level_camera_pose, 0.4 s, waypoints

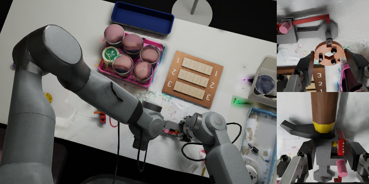R 153 1298 149, -24 97 8, -31 0 -95, 43. L 43 1228 195, 9 96 25, -94 0 33, 47. Camera 1317, 0 97 22, 100 0 0
R538825287476597508469500405043 L511807299509596525406500533047

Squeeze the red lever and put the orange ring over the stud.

R538825287476597508469500405000 L510809299508596525406499533004
